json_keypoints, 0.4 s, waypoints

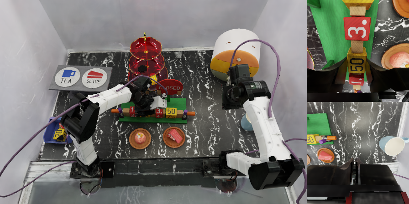R 220 -294 202, 45 -5 -89, -10 -99 0, 5. L 279 63 47, 4 -39 -92, -100 3 -6, 42. Camera -189 3 940, 51 1 -86, -1 -100 -2
{"right": {"points": [166.3, -287.8, 308.8, 221.4, -281.2, 201.7, 218.8, -306.3, 201.7]}, "left": {"points": [273.6, 109.3, 157.0, 247.8, 63.6, 44.7, 309.9, 61.8, 48.4]}}

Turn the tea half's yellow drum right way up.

{"right": {"points": [166.4, -287.8, 308.7, 221.4, -281.8, 201.6, 218.9, -305.8, 201.6]}, "left": {"points": [276.1, 109.4, 157.2, 231.5, 63.8, 46.0, 321.9, 60.7, 47.8]}}
